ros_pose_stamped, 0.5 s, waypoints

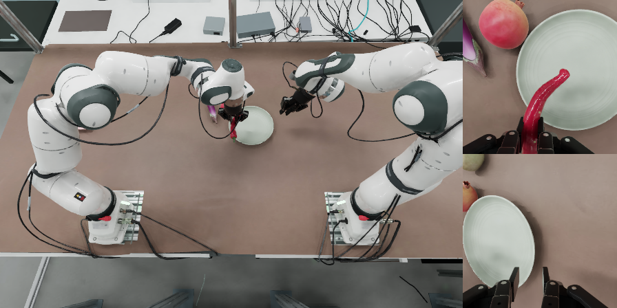R 427 -247 117, -6 46 -89, 9 -88 -46, 32. L 370 -7 127, -1 -2 -100, -17 -98 2, 18. Camera -228 -14 1127, 40 2 -92, 0 -100 -2
right_pose: {position: {x: 0.4272, y: -0.2470, z: 0.1166}, orientation: {x: -0.970, y: -0.052, z: 0.016, w: 0.237}}
right_gripper: {position: 0.0324}
left_pose: {position: {x: 0.3696, y: -0.0074, z: 0.1268}, orientation: {x: 0.996, y: -0.087, z: -0.006, w: 0.008}}
left_gripper: {position: 0.0182}

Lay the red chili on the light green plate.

right_pose: {position: {x: 0.4272, y: -0.2470, z: 0.1166}, orientation: {x: -0.970, y: -0.052, z: 0.017, w: 0.237}}
right_gripper: {position: 0.0317}
left_pose: {position: {x: 0.4046, y: -0.0704, z: 0.1063}, orientation: {x: 0.997, y: -0.075, z: 0.002, w: 0.000}}
left_gripper: {position: 0.0000}
